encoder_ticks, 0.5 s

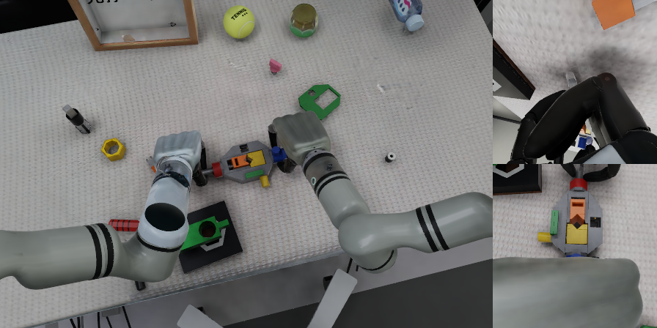R joints 55 -110 22 -90 -17 75 -62, 408 -63 14, -4 49 -87, 100 7 0, 28, tips -16 97 109, -32 121 134, -29 87 77, -41 86 60, -60 81 54. L joints -65 -96 -21 -89 -10 54 64, 405 83 12, -27 -51 -82, 96 -11 -25, 13, tips 15 97 106, 40 109 135, 36 84 80, 49 85 63, 64 81 53. Camera 154 62 770, 31 -8 -95, -22 -98 0
2668,796,2301,1025,1853,2896,1338,28,-16,97,109,-32,121,134,-29,87,77,-41,86,60,-60,81,54,1305,952,1808,1041,1931,2660,2776,13,15,97,106,40,109,135,36,84,80,49,85,63,64,81,53

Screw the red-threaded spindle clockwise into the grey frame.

2668,796,2301,1025,1854,2898,1339,0,-16,97,110,-32,121,134,-29,87,77,-41,86,60,-60,81,54,1381,834,1875,1022,2220,2865,2677,0,15,97,106,40,109,135,36,84,80,49,85,63,64,81,53
